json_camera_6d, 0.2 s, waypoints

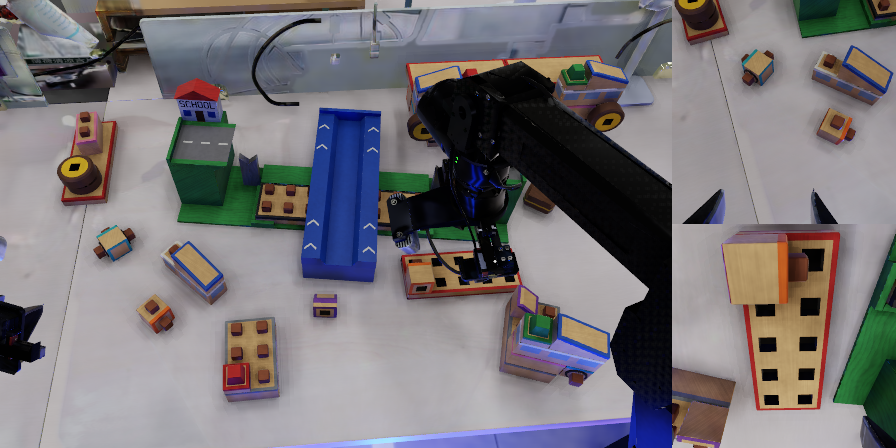R 169 25 717, 12 56 82, -8 -82 57, 86. L -327 85 581, 17 -16 97, 97 21 -13, 42. Camera 710, 1 -56 -83
{"right": {"position": [0.169, 0.025, 0.717], "rotation": [-0.990, 0.129, 0.052, -0.077, -0.820, 0.567], "gripper": 0.086}, "left": {"position": [-0.327, 0.085, 0.581], "rotation": [0.181, -0.965, -0.188, 0.969, 0.207, -0.133], "gripper": 0.042}}

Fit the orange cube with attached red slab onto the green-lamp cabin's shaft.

{"right": {"position": [0.165, 0.034, 0.750], "rotation": [-0.984, 0.158, 0.084, -0.084, -0.823, 0.561], "gripper": 0.087}, "left": {"position": [-0.327, 0.085, 0.581], "rotation": [0.181, -0.965, -0.189, 0.969, 0.208, -0.134], "gripper": 0.044}}
